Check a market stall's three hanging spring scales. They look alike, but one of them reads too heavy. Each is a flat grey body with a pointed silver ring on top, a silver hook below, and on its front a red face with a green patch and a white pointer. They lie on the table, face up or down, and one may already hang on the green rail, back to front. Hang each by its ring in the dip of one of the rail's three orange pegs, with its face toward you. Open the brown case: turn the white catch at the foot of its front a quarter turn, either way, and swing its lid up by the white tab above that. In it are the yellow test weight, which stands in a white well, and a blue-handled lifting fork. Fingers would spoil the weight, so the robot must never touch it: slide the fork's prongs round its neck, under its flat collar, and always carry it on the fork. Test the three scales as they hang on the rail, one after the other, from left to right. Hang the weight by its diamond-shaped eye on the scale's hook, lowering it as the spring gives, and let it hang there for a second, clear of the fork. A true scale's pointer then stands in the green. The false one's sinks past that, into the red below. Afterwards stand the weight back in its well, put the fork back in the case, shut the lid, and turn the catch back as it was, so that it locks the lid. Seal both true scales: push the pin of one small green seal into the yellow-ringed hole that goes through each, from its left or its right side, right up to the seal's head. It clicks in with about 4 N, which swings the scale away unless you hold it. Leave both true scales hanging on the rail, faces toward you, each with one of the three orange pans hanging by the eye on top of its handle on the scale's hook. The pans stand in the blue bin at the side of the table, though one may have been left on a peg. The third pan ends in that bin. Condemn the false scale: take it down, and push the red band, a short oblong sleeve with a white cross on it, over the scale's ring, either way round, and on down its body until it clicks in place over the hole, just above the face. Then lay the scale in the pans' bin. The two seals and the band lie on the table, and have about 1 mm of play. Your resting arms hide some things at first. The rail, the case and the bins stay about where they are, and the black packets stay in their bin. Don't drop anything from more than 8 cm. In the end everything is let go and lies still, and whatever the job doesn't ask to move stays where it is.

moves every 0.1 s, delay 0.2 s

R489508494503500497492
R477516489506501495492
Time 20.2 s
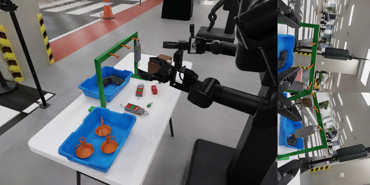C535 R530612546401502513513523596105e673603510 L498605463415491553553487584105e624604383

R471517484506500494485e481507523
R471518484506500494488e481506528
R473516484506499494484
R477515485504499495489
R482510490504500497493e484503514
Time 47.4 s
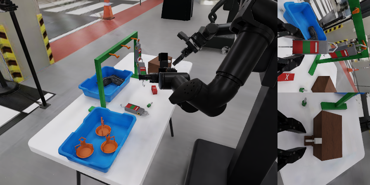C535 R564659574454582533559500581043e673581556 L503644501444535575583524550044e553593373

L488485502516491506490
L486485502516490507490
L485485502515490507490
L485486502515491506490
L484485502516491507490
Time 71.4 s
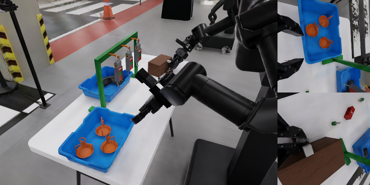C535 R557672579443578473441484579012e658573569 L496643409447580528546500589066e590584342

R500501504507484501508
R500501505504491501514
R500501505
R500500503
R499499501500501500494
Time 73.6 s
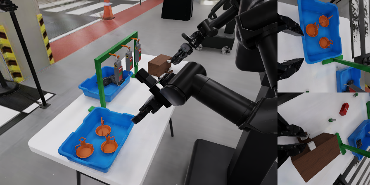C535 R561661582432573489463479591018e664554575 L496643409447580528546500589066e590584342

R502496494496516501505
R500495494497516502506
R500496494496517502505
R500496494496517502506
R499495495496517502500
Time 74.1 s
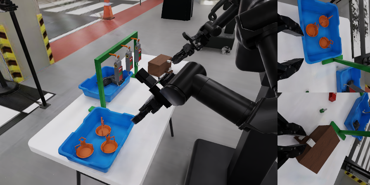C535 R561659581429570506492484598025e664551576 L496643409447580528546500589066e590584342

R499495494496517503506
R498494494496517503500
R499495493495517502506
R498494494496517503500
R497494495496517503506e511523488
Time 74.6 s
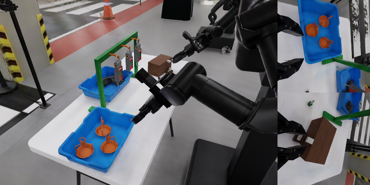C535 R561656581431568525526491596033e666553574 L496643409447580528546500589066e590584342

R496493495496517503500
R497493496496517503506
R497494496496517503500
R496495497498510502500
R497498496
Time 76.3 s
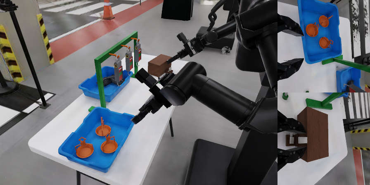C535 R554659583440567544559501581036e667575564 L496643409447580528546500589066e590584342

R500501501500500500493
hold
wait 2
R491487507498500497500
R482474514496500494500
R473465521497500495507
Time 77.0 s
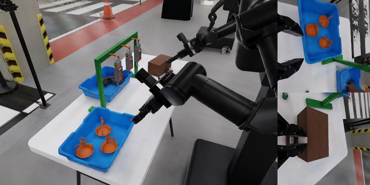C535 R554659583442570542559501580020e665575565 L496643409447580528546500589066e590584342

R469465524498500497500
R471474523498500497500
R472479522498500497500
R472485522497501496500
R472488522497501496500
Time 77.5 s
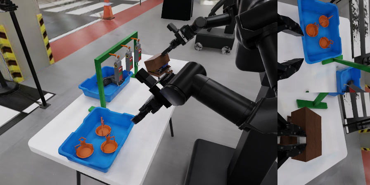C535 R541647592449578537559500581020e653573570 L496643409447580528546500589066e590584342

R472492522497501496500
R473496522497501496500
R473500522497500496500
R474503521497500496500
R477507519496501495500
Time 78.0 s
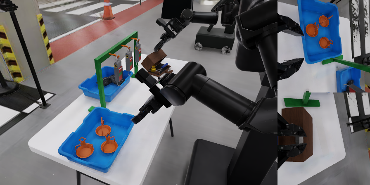C535 R527644603455584532559501581020e634575570 L496643409447580528546500589066e590584342

R481509516497501495500
R486507513498501497500
R490507510498500497500
R492507508498500497500
R494507507
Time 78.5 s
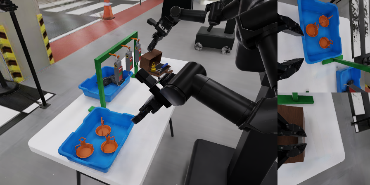C535 R518648609460587528559501581020e617573569 L496643409447580528546500589066e590584342

R496506505499501498500
R497505504
R497505504499500498500
R497505504
R498504504
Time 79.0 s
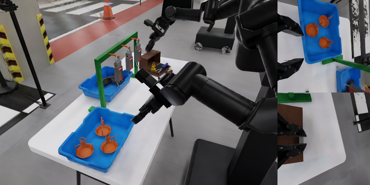C535 R515650612463589526560501580020e608570567 L496643409447580528546500589066e590584342

R498504503
R499503502500500499518
R501501502500500499518
R501500501500500499515
R500500500500500500506
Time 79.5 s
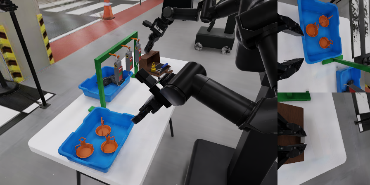C535 R513652613464590525559501580032e603568565 L496643409447580528546500589066e590584342

hold
hold
hold
hold
hold
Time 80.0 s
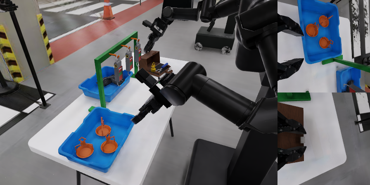C535 R513652613464590525559501580038e606568567 L496643409447580528546500589066e590584342

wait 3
R509483494
R517466489500498500500
R524476488501492501500
R528495486500489502500
R533508484500487500500
R532507486500487500500
R527507487500486501500
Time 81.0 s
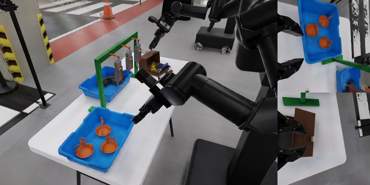C535 R526644607460589520548502587038e622568572 L496643409447580528546500589066e590584342

R525508489500485501500
R521509490500484501500
R518510492500483501500
R516510492500482500500
R515510493500482500500
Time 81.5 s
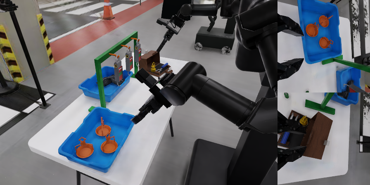C535 R536646603453588509525503597038e637564576 L496643409447580528546500589066e590584342

R513510494500482501500
R513511495500482501500
R512511494500482501500
R511511496500482501500
R511511497500482501496
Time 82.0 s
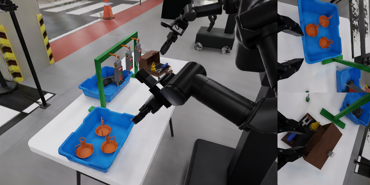C535 R542650599450586491487503599038e643560578 L496643409447580528546500589066e590584342

R510511498500482501500
R510511499500482501500
R508511498499482501500
R507510498499482501500
R506509499500482501500
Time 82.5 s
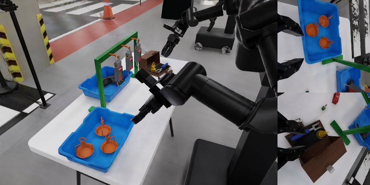C535 R546655598453585475457503590035e643562577 L496643409447580528546500589066e590584342

R506508500500483501500
R504507501500486502500
R504506501500489501500
R504506500500489501500
R503505500500488502500
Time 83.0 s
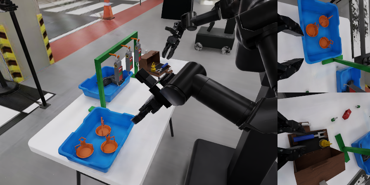C535 R550659596462584460429502571035e635568575 L496643409447580528546500589066e590584342

R504506501500489501500
R502503502500494500500
R499500503
R499499502
hold
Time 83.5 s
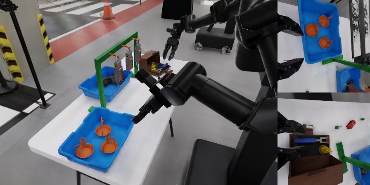C535 R551661596467583455420501559035e627572572 L496643409447580528546500589066e590584342

hold
hold
R496507495500500500495
R494515492500500500495
R493517489
R494514492
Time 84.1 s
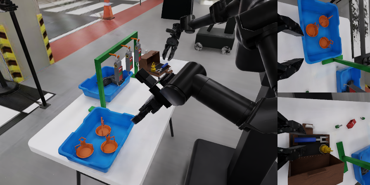C535 R550663595467583455420500559032e626573571 L496643409447580528546500589066e590584342

R496510495
R497509496
R497507497
R497506497
R497506498
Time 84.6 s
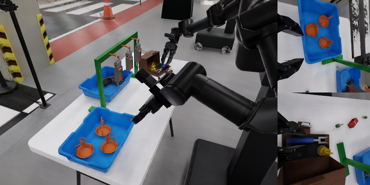C535 R548669591467583454419501559030e621576568 L496643409447580528546500589066e590584342

R497506497
R498504498
R499503499
R498503499
R498502499500500500470
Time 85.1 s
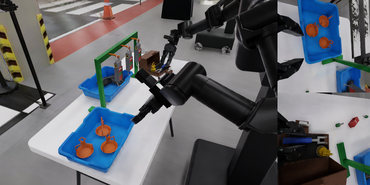C535 R547672590467583455419501559030e618577566 L496643409447580528546500589066e590584342

R499501500500500500470
R500500501500500500480
R501500501500500500484
R501500501501500500483
R500500500501500500483
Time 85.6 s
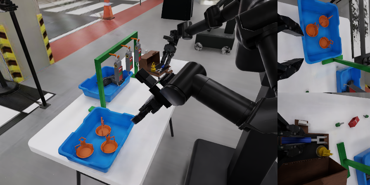C535 R546672589467583454419501559018e617578566 L496643409447580528546500589066e590584342

hold
hold
hold
hold
hold
hold
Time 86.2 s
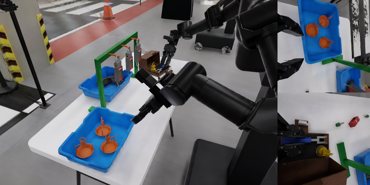C535 R546672589467583455419500559018e619577567 L496643409447580528546500589066e590584342

hold
R503487499500502500490
R506474497500503500490
R507476490500507500490
R505486483499512501490
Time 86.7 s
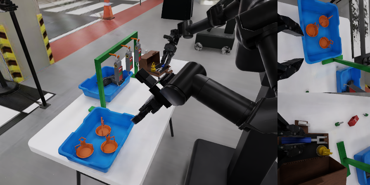C535 R547669590466583456421501562018e624575569 L496643409447580528546500589066e590584342

R509493480499515500490
R509496483500517499490
R509496481500517499490
R508496481500517500490
R508496482500517500490
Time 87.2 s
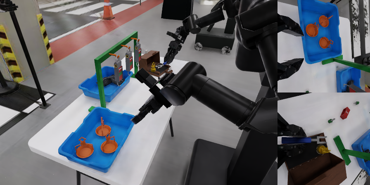C535 R550663585455583468442500582018e646565576 L496643409447580528546500589066e590584342

R507497483499517500490
R505498483499517500490
R504499484500517500490
R503500483500517500490
R502500484499518500490
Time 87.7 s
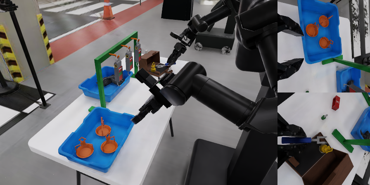C535 R554662577446583487477500597018e654557577 L496643409447580528546500589066e590584342

R501501484499518500490
R500501485500518500490
R498501484500518501490
R497501484499517501490
R495504485499518501490
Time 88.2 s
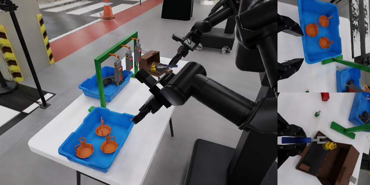C535 R555663571446584506509499600018e656558576 L496643409447580528546500589066e590584342

R492504487499518501490
R490506487499517501490
R489505492500515501490
R491505493499511501490
R492503497499509501490
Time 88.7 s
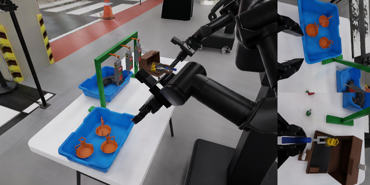C535 R553667565451584524543499590018e654569572 L496643409447580528546500589066e590584342

R492503498500508501490e497518490
R492503498500508501490e497519489
R494503498499508500490
R493503498499508500490
R493501499500505501490
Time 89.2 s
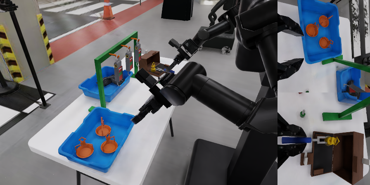C535 R550669563455584531556500583018e652578567 L496643409447580528546500589066e590584342

R495499500
R497498502
R498498501
R498498501
R498498501
R498499501
R498499501
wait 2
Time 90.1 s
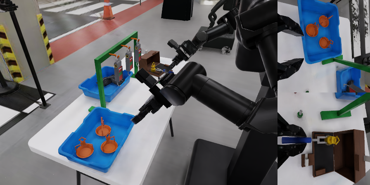C535 R549669563456584533559500580018e650582565 L496643409447580528546500589066e590584342

hold
R491499500500507500490
R483499500500513500490
R479498501499511501490
R482499507500508500490
R485499513500505500490
R486500512
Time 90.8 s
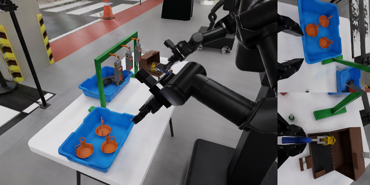C535 R543669564461584538570500571018e645587561 L496643409447580528546500589066e590584342

R492500511
R495499505
R499493501
R500485500
R501478499
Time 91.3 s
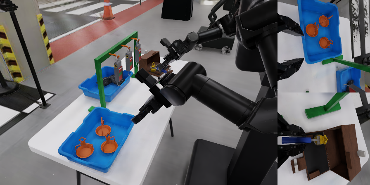C535 R538668568462584539573501569018e641588561 L496643409447580528546500589066e590584342

R502475497
R502473492501498500490
R503473488
R496482479500495500490
R488491473500493501490
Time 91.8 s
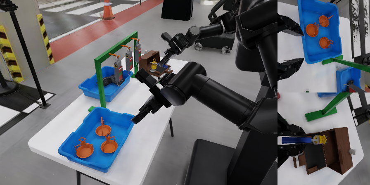C535 R539656565462584539572500570018e642586563 L496643409447580528546500589066e590584342

R485496468500492500490
R485497467500492500490
R484496468500492500490
R485496467500492500490
R484496468500492500490e486511489
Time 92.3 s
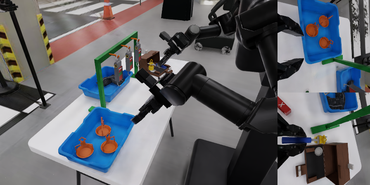C535 R533653552457584535563500577018e638588561 L496643409447580528546500589066e590584342

R485497468500492500490
R485497469500492501490
R485497470500492500490
R485497468500492500490
R485496469500492500490
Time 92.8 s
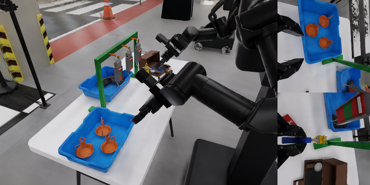C535 R525652534452584527550500586018e629593556 L496643409447580528546500589066e590584342

R486497469500492500490
R485497469500492500490
R485497468500492500490
R485497469500492500490
R485497469501492500490
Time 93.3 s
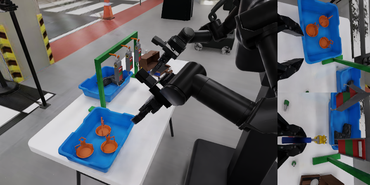C535 R517650518449584520538501593018e619595550 L496643409447580528546500589066e590584342

R485497469501492500490
R485497468500492500490
R485497470500492500490
R485497470500492500490
R485497469500492500490
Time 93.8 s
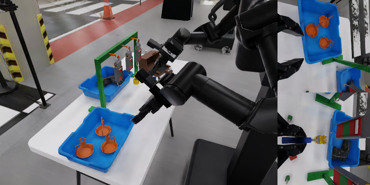C535 R510649502447584513524501597018e609595544 L496643409447580528546500589066e590584342

R485497469501492500490
R485497469501492500490
R487497472500492500490
R489498477500494500490
R491498482501495500490
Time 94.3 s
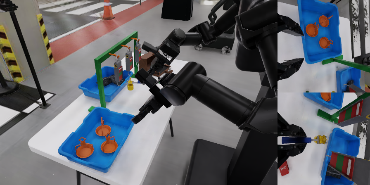C535 R502647486445584505510501599018e599594537 L496643409447580528546500589066e590584342

R495499489501497500490
R496499492500498500490
R496500491500497500490e491492500
R496499490500497500490e489491501
R496499493
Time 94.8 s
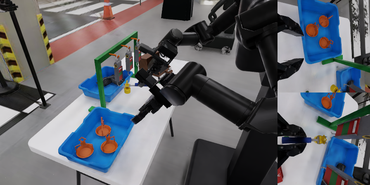C535 R500647480445584502505501600018e594592533 L496643409447580528546500589066e590584342

R497500494501498500490
R497499492
R497499493500498500490
R497499493e492492501
R498500497e494493503
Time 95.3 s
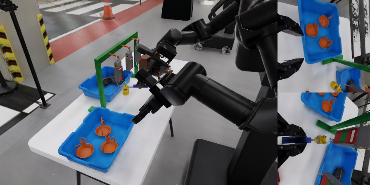C535 R497646475445584500502501600018e590589533 L496643409447580528546500589066e590584342

hold
R501501502
hold
hold
hold
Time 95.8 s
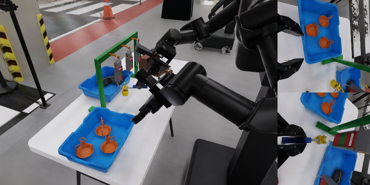C535 R497646475445584500501501600018e588587532 L496643409447580528546500589066e590584342

hold
R492501501
R483503501
R482503503
R486505504
R490510504e491491498
R493514503e493493499
